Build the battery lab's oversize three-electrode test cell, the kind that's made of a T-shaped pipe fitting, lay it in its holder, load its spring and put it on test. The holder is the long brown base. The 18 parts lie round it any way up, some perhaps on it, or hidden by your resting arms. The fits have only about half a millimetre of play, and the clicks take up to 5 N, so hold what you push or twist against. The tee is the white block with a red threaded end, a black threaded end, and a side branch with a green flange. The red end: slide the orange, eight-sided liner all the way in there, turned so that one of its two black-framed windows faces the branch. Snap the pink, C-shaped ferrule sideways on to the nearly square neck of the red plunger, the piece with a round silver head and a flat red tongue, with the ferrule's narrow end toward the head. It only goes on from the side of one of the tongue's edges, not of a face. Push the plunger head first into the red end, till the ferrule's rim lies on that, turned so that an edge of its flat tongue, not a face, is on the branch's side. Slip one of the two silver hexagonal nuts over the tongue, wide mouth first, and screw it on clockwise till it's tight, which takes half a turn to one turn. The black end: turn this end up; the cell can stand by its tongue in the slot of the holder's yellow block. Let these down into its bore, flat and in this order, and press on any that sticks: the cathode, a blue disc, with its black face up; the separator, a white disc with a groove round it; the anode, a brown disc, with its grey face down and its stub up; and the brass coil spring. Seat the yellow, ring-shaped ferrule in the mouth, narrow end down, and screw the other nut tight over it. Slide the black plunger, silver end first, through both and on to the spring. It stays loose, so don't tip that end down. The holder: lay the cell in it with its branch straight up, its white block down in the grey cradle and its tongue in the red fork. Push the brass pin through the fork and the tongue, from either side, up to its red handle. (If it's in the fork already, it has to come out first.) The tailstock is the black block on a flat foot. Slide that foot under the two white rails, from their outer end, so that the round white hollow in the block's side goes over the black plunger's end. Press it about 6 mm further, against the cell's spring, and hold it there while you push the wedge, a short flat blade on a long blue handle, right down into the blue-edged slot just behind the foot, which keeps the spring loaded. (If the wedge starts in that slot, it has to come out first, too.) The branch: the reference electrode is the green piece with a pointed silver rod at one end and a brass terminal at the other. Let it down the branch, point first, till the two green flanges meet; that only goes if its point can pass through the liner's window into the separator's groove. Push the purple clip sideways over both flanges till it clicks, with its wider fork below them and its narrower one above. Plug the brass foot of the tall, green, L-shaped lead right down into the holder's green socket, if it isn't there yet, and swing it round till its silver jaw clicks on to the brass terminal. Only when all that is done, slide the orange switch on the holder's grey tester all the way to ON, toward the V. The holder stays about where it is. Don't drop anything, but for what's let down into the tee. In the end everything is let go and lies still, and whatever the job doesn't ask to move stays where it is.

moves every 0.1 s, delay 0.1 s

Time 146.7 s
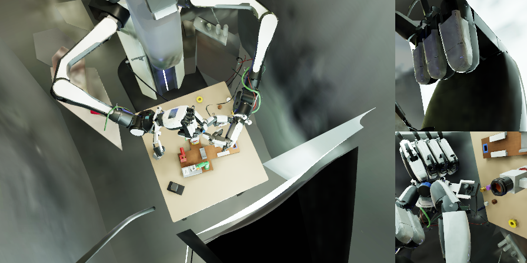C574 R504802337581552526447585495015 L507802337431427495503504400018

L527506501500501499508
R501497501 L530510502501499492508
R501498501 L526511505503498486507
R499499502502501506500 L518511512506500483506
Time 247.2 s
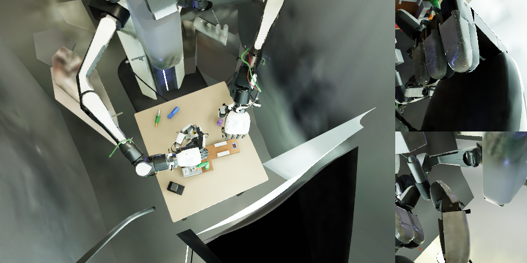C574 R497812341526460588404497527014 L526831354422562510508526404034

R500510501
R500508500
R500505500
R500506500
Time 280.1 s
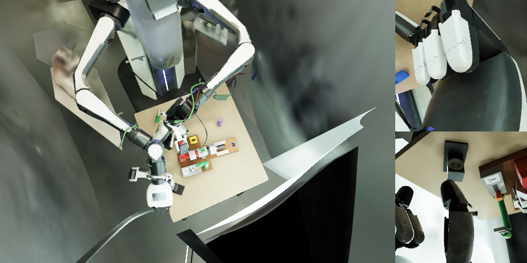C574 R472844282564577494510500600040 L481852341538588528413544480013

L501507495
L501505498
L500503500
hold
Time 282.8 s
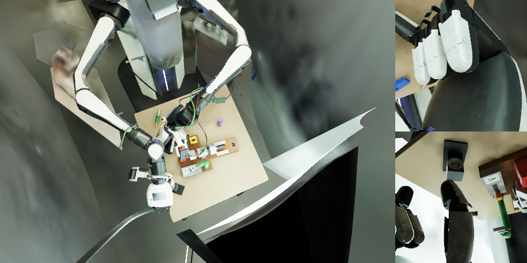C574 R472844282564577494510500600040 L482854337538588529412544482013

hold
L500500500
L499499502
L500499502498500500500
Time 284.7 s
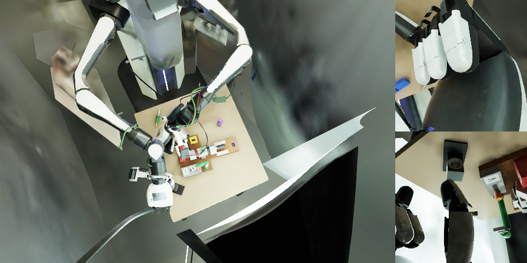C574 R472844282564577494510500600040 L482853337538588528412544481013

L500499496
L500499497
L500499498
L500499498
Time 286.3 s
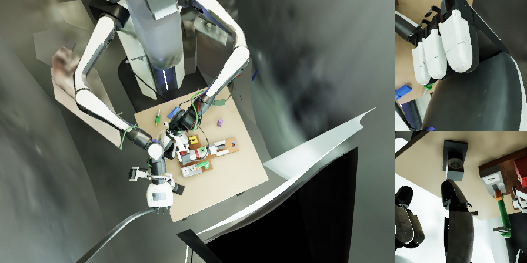C574 R472844282564577494510500600040 L483853331538588528412544481013

L500500497
L500500497
L501500497
L500500497
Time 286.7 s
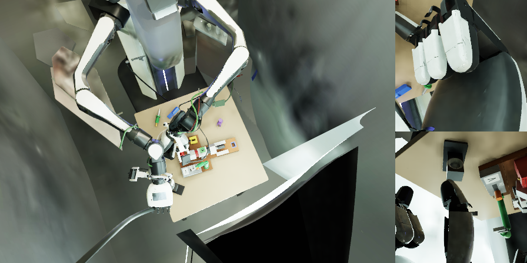C574 R472844282564577494510500600041 L483853331538588529412544482013

L500500497
L500500498
L500500500500500500500
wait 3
R499500499 L501499500500500500519
L501499500500500500519
L494487506500500500511
L487477516502500500508
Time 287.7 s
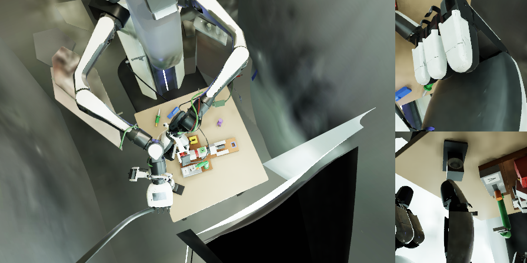C574 R472844282564577494510500600041 L484852330539588526412544480018

L486480518494502502515
L490490518486504503514
L496500522484503505511
L500505526485502506507
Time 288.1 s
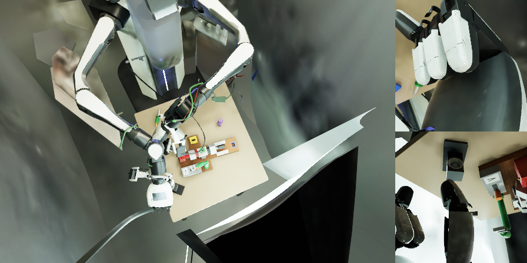C574 R472844282564577494509500600041 L479845333537592512411538476027

L501506527486503508506
L500506528487504510505
L501507528488504511500
L502507528489505512500
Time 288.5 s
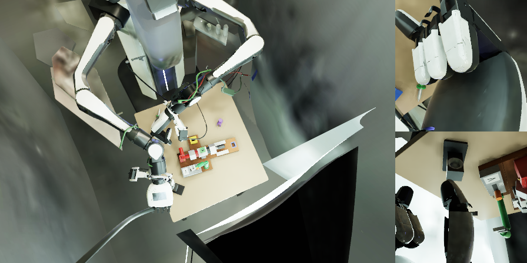C574 R472844282564577494509500600041 L477845339526596488406522473030

L501507528491507512500
L502508527492508512500
L502508526494512511500
L502507525494516508500
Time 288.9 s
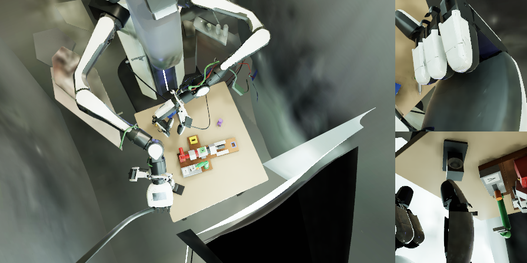C574 R472844282564577494509500600041 L475846348506595470402501482030

L505507521495516506500
L505507518497515505500
R505499509500506500500 L505506516497515503500
R510498517499512499500 L504505514498516502500
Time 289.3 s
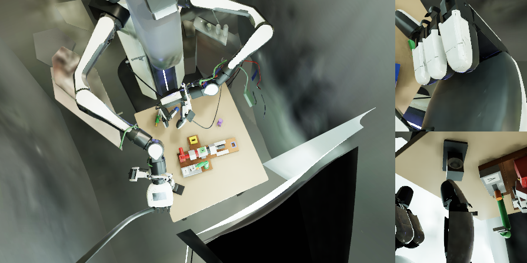C574 R472844282564577493511500599041 L474847356489592462401491508030

R514498523499514499500 L503505513499517501500
R518498526499512499500 L503504511498517499500
R514505520499509500500 L503504510498517498500
R509512514499507501500 L501503509499517498500
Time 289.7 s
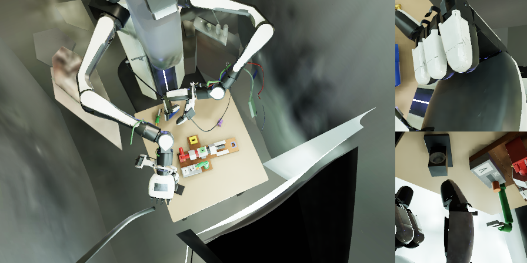C574 R476843289563575479530501595041 L474849362479590463406492534030

R505510508500503501500 L499501508500517497500
R501506504 L497500508499517496500
L496500507499517496500
L496500507500517495500
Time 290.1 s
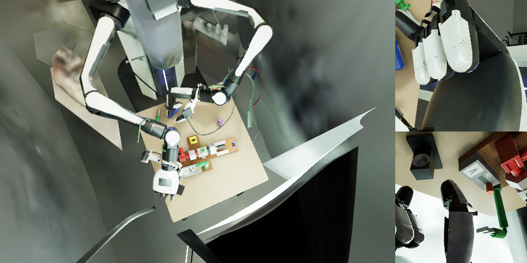C574 R478846292562575477533502594041 L475849367475591467418498557030

L497499503500510497500
L496500501500504499500
L498504503501502499500
L499505506501502499500
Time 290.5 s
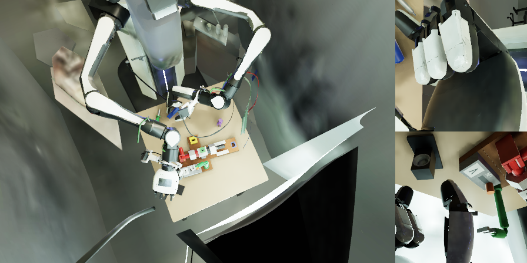C574 R478846292562575477533502594041 L474850368475592470427502568030

L500505506501502499500
L500506506501503499500
L499505504
L499503502
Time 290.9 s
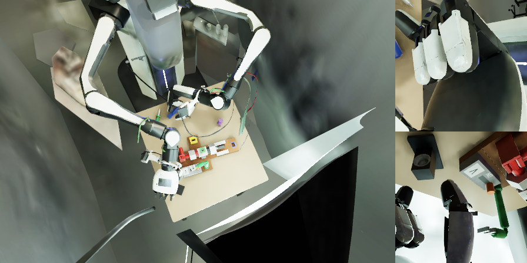C574 R478846292562575477533502594041 L475851370475592471430503571030

hold
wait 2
R499508499 L498507507
R498516499 L498513514
R498513500 L499510513
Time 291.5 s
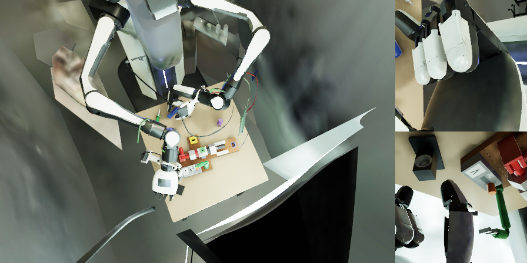C574 R477847291562575476534502594041 L474853372475592471430503571030

R499513501 L501510511
R500512501499500500500 L501510509500500500500
R500512500 L503511509
R499511502 L504510507
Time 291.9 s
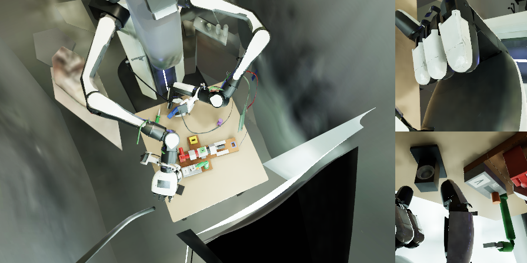C574 R477852291562575475534502594041 L474857376474592472431503572030

R500508501 L504508505
R500507500 L504508503
R500507500 L504507502
R500506501 L504506501
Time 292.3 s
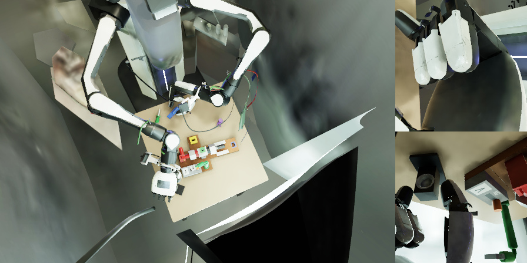C574 R476855291561575475535503594041 L475860379474592472431503573030

R500506501 L504506502501499499496
R501506501 L503506502
R501504501500500500468 L502503501500499500477
R501502501500500500468 L501501500500499500478
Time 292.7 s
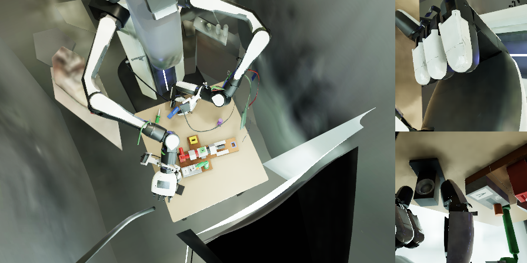C574 R476857291561575475535503594038 L477862379475593472431503572027

R501501501500500500480 L500501500501499500487
R501501501500499500492 L500501499500499500495
R501501501501499500492 L500500499500500500495
R500501500500500500492 L500500500500500500495
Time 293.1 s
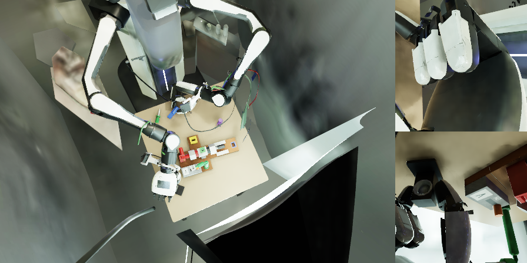C574 R476857291561575475535503594024 L477862379475593472431503572017

hold
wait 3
L502486499500499500490
R499500499 L503473498
L511468495501492503490
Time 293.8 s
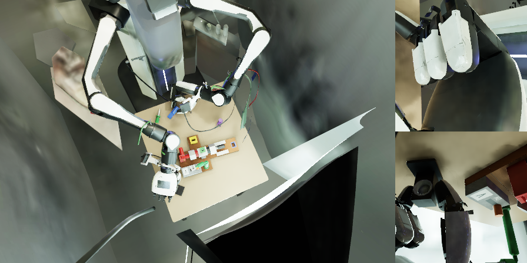C574 R476857291561575475535503594024 L477862379475593472430503572017

L519471494503485505490
L528480494505482504490
L531485494505482503490
R500485500 L532488494505482503490
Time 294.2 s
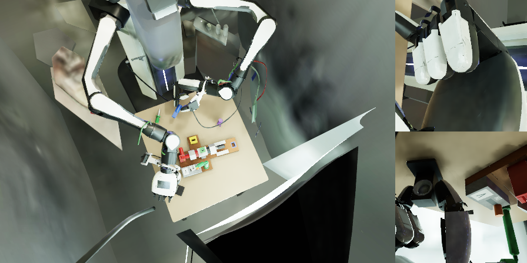C574 R476857291561575475534503594024 L482850377474593473418493557017

R500470500 L531489494505483504490
R501459500 L528491496505485503490
R501454496 L524493496504487503490
R500456497 L520493497503489503490
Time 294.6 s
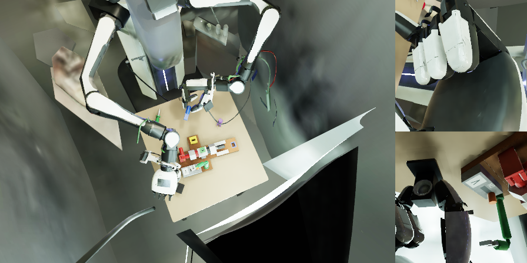C574 R476848292560576477533502594024 L492846374474593474408484537017

R500457498 L520494497503489503490
R501456498 L520494497504488503490
R501456498 L519494497504488502490
R504456500 L519494497503489502490
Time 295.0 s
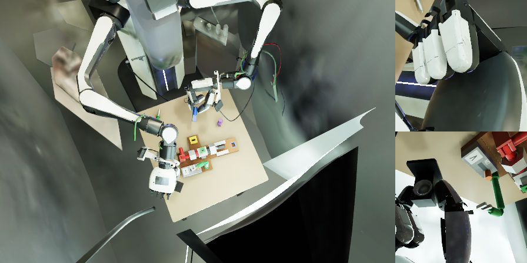C574 R476833292560576477534502594024 L499843372473593475405478520017

R506457502 L519494497503489503490
R508458503 L519495497504489503490
R516464509499497498490 L519495497504488503490
R524470514499493498490 L519494497503488503490
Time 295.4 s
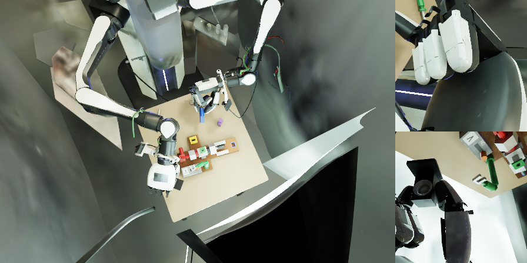C574 R477819293560576476534503594024 L506841370473593475404473503017

R529476518500491498490 L518495498503489503490
R533484521500490498490 L518496498503489503490
R535490523499489499490 L518496497504489503490
R535494524499489499490 L517496497504489503490
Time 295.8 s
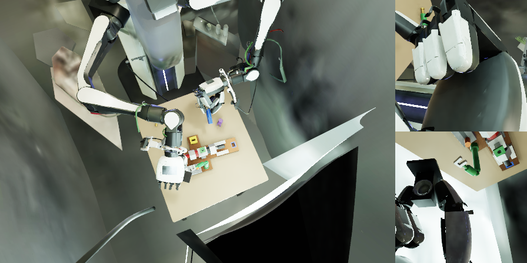C574 R486812299563576483525502597024 L512840368473593475406469486017

R536495525499489499490 L518496497503489503490
R536495525499488499490 L518497497503489503490
R535496524500489500490 L517498497503489503490
R535496524500489500490 L517497497503489503490
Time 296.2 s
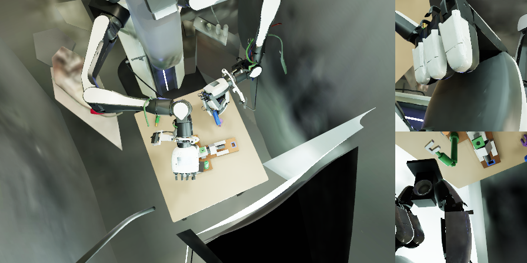C574 R498812308565576492511502599024 L519839367472593475411465470017

R536496525499489499490 L517498497504489503490
R536496524499489499490 L517498496503489503490
R535497524499489500490 L517498496503489503490
R535497525499489500490 L517499497503489503490
